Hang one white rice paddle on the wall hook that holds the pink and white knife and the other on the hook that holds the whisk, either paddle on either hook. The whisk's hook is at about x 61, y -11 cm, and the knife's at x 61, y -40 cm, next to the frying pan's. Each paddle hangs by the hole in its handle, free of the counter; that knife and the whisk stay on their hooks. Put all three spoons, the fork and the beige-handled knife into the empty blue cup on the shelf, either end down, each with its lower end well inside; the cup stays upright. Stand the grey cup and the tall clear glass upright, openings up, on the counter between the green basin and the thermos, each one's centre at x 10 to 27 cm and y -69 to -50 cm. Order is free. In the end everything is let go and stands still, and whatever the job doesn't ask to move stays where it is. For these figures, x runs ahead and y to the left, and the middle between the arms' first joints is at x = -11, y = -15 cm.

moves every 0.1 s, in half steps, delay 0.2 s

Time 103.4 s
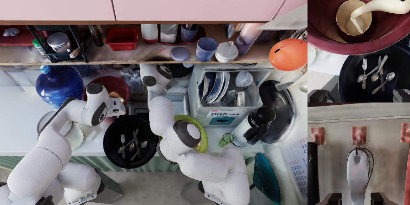C559 R483693467490514598599502510033e521685316 L433731365500600500598500518077e397650254

R506498469
R514502442
R522508419
R523510427
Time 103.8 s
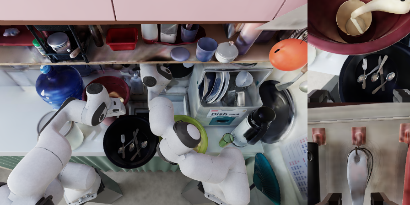C559 R484693465489514598599501511033e520685313 L433731365500600500598500518077e397650254

R534520421
R543526417
R551532411
R544528429
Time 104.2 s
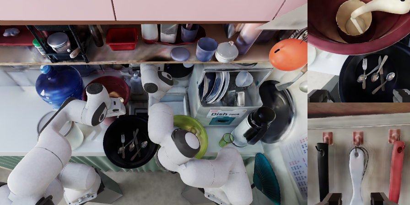C559 R485694456489513599599501511033e519684305 L433731365500600500598500518077e397650254

R548528428491504499500
R552528423487506499500
R560528416483508501500
R546526430483504501500
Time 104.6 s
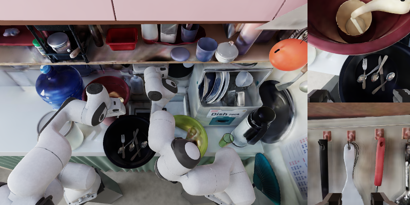C559 R492696445491514599600501509033e518682294 L433731365500600500598500518077e397650254

R550528429478506500500 L529508507500496500500
R555528431471508499500 L556514515502492499500
R566530424467510499500 L586522522504488498500
R553530436468506496500 L582522519502490499500
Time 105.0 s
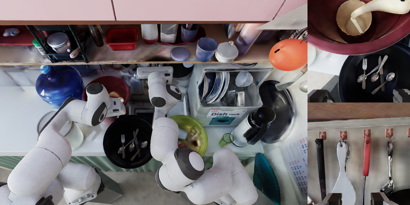C559 R499697436494517598600503506033e521678284 L434731365499600501598500519077e398649255

R554536433464506496500 L590526523501488497500
R558540432459506496500 L595526525500486496500
R565542427457508496500 L604528530502484495500
R550542438462504497500 L588524523499486494500
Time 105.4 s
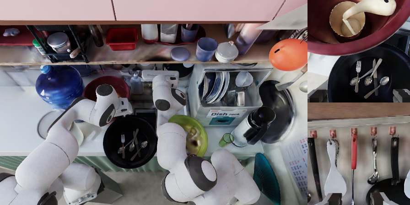C559 R507696427499526597600505499033e528671275 L444734368498600504597501524077e400647261

R549546436461504495500 L593526524499486494500
R552550434458504494500 L593526526499486494500
R561548429456504495500 L603528528502484495500
R547546441463502494500 L586526524500488496500
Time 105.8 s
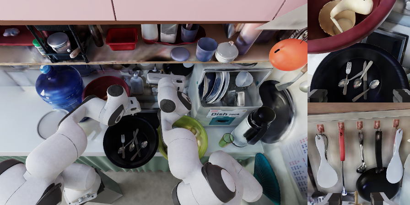C559 R515696418504537593600506493033e538664266 L456737371499600506595499530077e403645268

R549550440463500494500 L585528527501486497500
R553552441460500493500 L587528530501486497500
R563552434457500492500 L595530534504484498500
R548548445463498494500 L582526528501486497500
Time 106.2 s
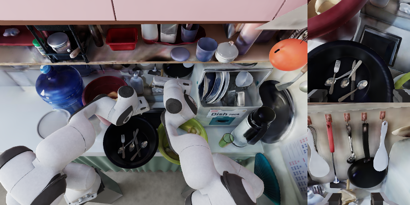C559 R524697410507548587599506488033e548659259 L468739373500600508593497535077e406643277

R550550444463494494500 L586530524501486497500
R555552444463494494500 L589534521501484497500
R566554440460494493500 L599538519503480497500
R552550449466494493500 L584534514502484495500
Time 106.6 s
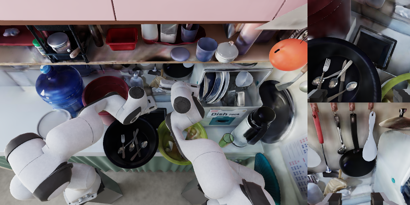C559 R533697403509559581599505486033e559657253 L479742375499599511591496541077e409643287

R554548449466492493500 L587536511501482493500
R559546445466490491500 L588538508501482493500
R570546440464488491500 L598542506504478494500
R556542448468488492500 L584536503502482495500
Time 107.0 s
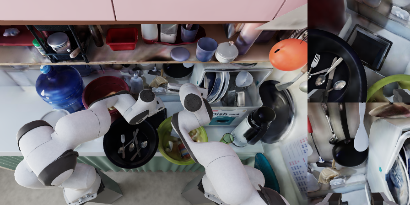C559 R542700398508568573599504486033e568656249 L490747376499599514587494549077e411643297

R558542447469486494500 L588542497499482494500
R562544447468484492500 L591544490501480493500
R572546444466482493500 L600550486503476492500
R556544452471484493500 L585542486501480493500
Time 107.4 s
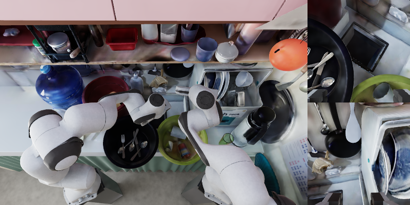C559 R552701392506576565599503488033e575656245 L500751375498598518582492556077e414646308

R556544452469482494505 L586546483501480493500
R559544449469482494505 L584548482502478495500
R569544447465480495500 L589554480505474496500
R554540453472482495500 L575546481501480497500
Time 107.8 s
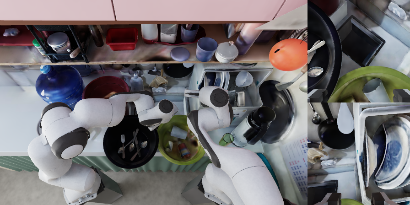C559 R563703388504582557600501491036e581658242 L511756372499598521576487563077e418649317

R554540453470480495500 L576548481501478497500
R558540452470480495500 L579548482504476498500
R567542448467478494500 L585552481506474498500
R553538456472480495500 L573546482504480500500
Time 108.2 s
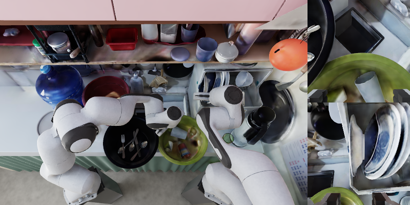C559 R572705383501587550600502495036e584659239 L520762369499597523570485569077e423653322

R557536456471480493500 L576550479504478500500
R563536454470480491500 L578552480504476500500
R571536452468480492500 L585552479506474499500
R561532459471482493500 L575548483504478500500
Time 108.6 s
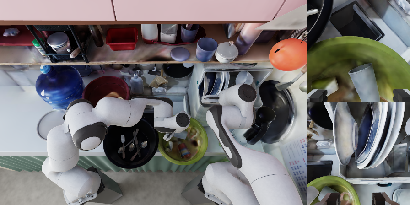C559 R583707378497592540600503501036e587661237 L530768365497596526561481577077e432659326

R542526471477486492500 L569546484504480500500
R522520480483488490500 L561542489504482498500
R510516487486490488500 L553536493504484498500
R506516489487490490500 L547532493504486500500
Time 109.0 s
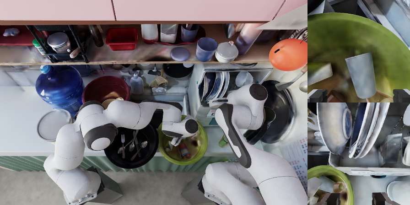C559 R590709374494594533600505505036e589661237 L539773361495596529554478581077e440665327

R506516489487490490500 L541528494503488501500
R506516489487490490500 L536526493503490501500
R505514491490492491500 L533524495503490501500
R503510497493496494500 L529522496503492501500
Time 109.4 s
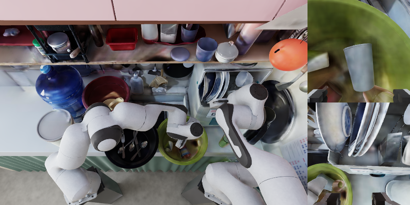C559 R590710373495595531600503507036e589661237 L544776360494595530550477584077e444669328

R501506502496498495500 L527522497503492501500
R500504504 L526522495503492501500
R500500504 L523520497503494501500
L516518497
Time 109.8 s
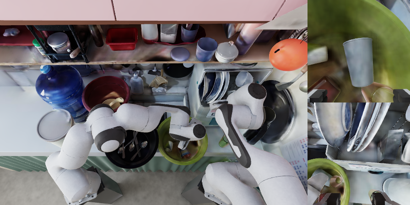C559 R591711372497596528600500509036e588661237 L547777359494595531547476585077e447671327

L513514499
L509512501
L509512501
L508512499
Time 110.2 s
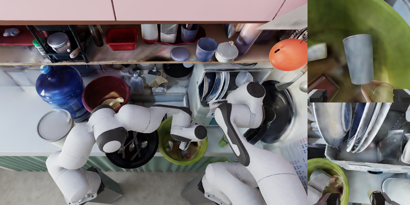C559 R591711373498596528600500509036e588660238 L548778359494595531546475585077e448672327

L507512497
L506508498
L504504498
hold
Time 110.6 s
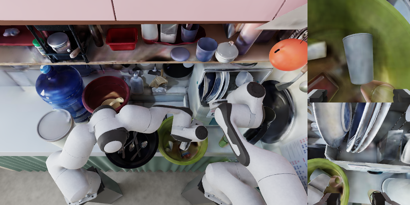C559 R591711373498596528600500509036e588660238 L549779359493595531546475585077e449673327

hold
hold
hold
hold
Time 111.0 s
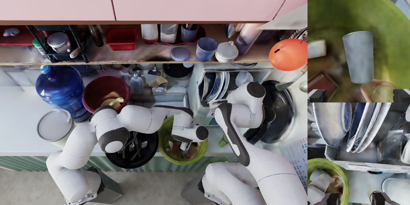C559 R591711373498596528600500509036e588660238 L550779359492595531545475586077e449674328

hold
L478516516498498494500
L461534530497496488500
L450544536496496486500
L448556535496498484500
L452558529496498486500
L467542514495500489500
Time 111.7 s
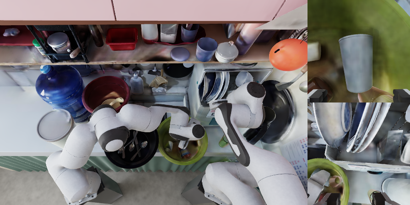C559 R591711373498596528600500509036e588660238 L545785364495595531543474587077e448674330

L481540506497500493500
L492540501497502493500
L496530500498502494500
L498530501498502494500
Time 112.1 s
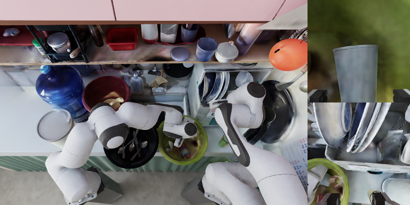C559 R591711373498596528600500509036e588660238 L542791368498595531542473587077e448675332

L500528500
L501526502
L503528503
L506526504
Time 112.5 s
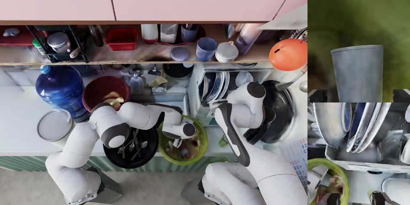C559 R591711373498596528600500509036e588660238 L541795368498595530542473587077e448677333

L506526504
L508522503
L510522504
L510522504
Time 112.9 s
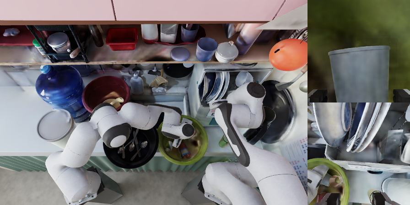C559 R591711373498596528600500509036e588660238 L540797369498595530542473587077e449679334

L510520504
L510516502
L509510501
L509506501
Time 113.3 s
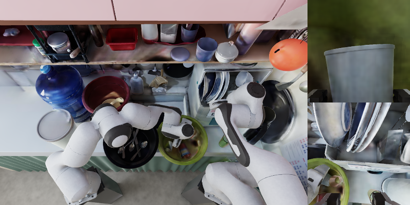C559 R591711373498596528600500509036e588660238 L540800369498595530542473587077e450680334

L509504501
L506504499
L504504500
hold
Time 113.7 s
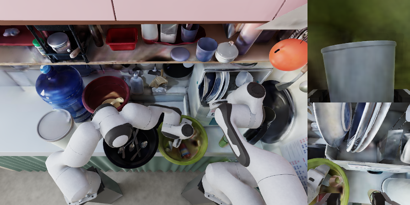C559 R591711373498596528600500509036e588660238 L541801370500595530542473587077e450681334

hold
hold
hold
hold
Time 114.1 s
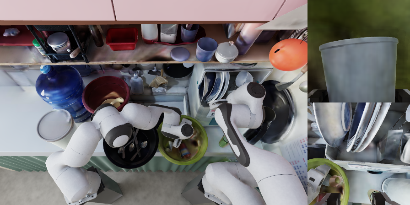C559 R591711373498596528600500509036e588660238 L541801370500595530542473587077e450681335

L499498498500500500495
L499498498500500500495
L499498498500500500494
L497498499500500500494
L498498501500500500494
L498498501500500500494
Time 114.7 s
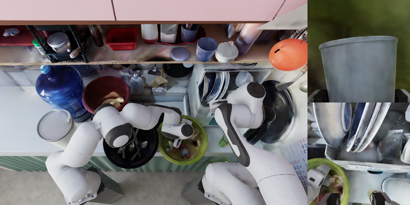C559 R591711373498596528600500509036e588660238 L542801369500595530542473587064e450681335

L498498501500500500495
L498498501500500500495
L497488497500500500507
L493478494
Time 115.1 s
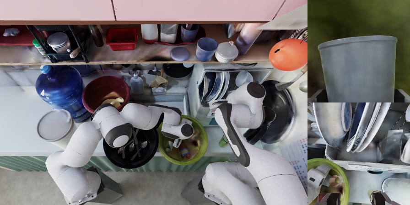C559 R591711373498596528600500509036e588660238 L541801370500595530542473587064e450681335

L492464491
L488450488
L479432481
L471420473
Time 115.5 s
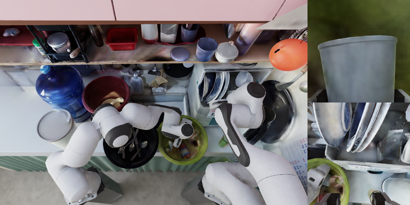C559 R591711373498596528600500509036e588660238 L542799370501595531541472586064e450680334

L461404469
L454394468496498506500
L444380471496500506500
L438368472495502509500
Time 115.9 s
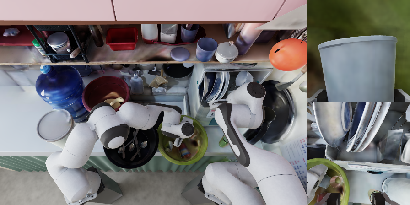C559 R591711373498596528600500509036e588660238 L542789368503595531540470587064e446673330

L434358474495502509500
L428354474497504508500
L439394478497504508500
L448436479497504508500
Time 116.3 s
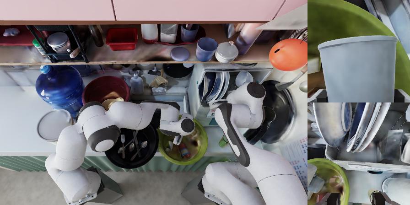C559 R591711373498596528600500509036e588660238 L538770366502595531539471587064e439663325

L457476481495504509500
L467500484494504507500
L472506486492504508500
L477504488494504507500
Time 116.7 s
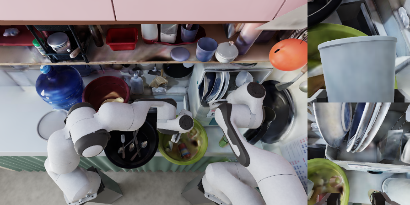C559 R591711373498596528600500509036e588660238 L534761365502595532539470587064e433657320

L483498492495502504500
L489494494
L494492496
L497492497
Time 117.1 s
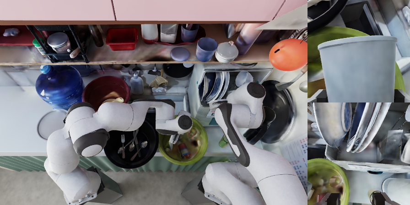C559 R591711373498596528600500509036e588660238 L532763364500596529541473587064e432656320

L499496498
hold
hold
L501504502
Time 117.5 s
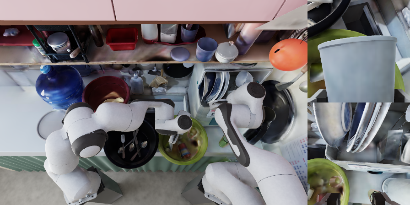C559 R591711373498596528600500509036e588660238 L531761363500595530541473587064e432655319

L501502502
L503502503
L503502503
L503502503
L503502503
L503502503
L501494506509514505500
L498486512515528511500
L495478515524540516500
L494470518529546518500
L494466516533548521500
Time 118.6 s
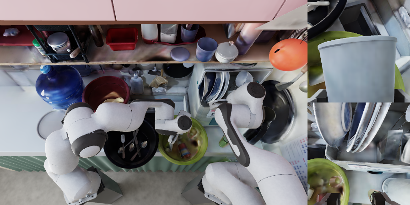C559 R591711373498596528600500509036e588660238 L531761364500594533550471582064e431655319

L490464513533548521500
L489464511534548523500
L487464510534548523500
L486468513535548522500
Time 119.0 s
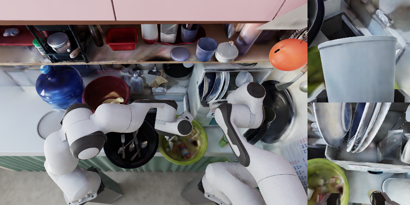C559 R591711373498596528600500509036e588660238 L531757367501589546570467564064e431654317

L486470513537548521500
L488474512540546522500
L491476508540544522500
L492480508542540523500
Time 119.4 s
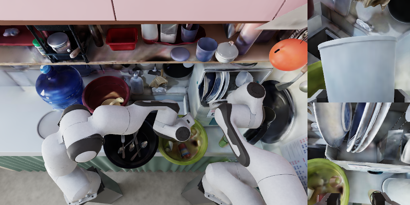C559 R591711373498596528600500509036e588660238 L530754370503580560585466540064e430653314

L494482507543538525500
R470504500496500500500 L494486507542532521500
R439506500493502499500 L498488505538526519500
R415510499490504498500 L498490505535522516500
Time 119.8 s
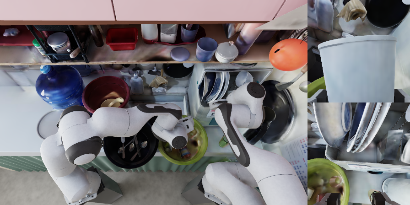C559 R590711373497596528600500509036e588660238 L529752372507568573594471518064e430652313

R426510499490504496500 L499492503526516511500
R426510499488504497500 L501494502527514508500
R424506500486504497500 L501498502529514507500
R412504503486506497500 L503500503532516508500
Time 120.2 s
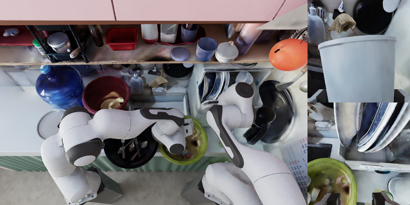C559 R578713372499597526600499508036e588659239 L529751374509558581597478505064e431652312

R427500503486504497500 L504504500527512506500
R423500502485504495500 L506506499527512506500
R420502501483504496500 L509508501528512505500
R409502502481506495500 L510510502533512506500
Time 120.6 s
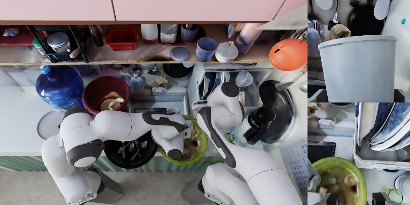C559 R567714372500597524600498507036e588657242 L528750375511548587599483497064e432653311

R425502502483504496500 L511512500526510504500
R421502503483504496500 L511512500528512504500
R419504504481506497500 L512512502528512505500
R408506504481506495500 L512510502533514506500
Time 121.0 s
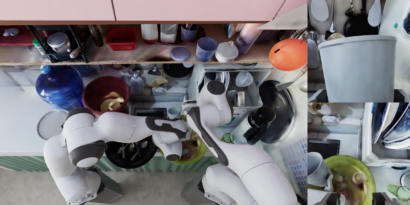C559 R555715372502598520600497506036e587654247 L528751376513537592599489490064e434654312

R424504504483504496500 L511512500528512504500
R420510506482504494500 L513512499528512504500
R419516508481506495500 L513512499530514505500
R414522508479506496500 L513510501530514505500
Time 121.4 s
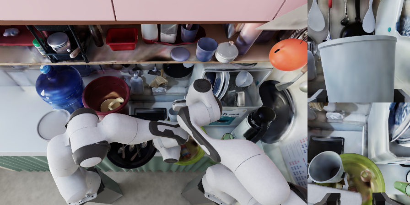C559 R544717372504599515600496504036e585650253 L528752377516525595599496485064e436655312

R428520509481506495500 L512512497525514502500
R435522510481506495496 L512512497523512503500
R446522512483504496500 L512510497522512501500
R455520512483504496500 L512508497520512500500
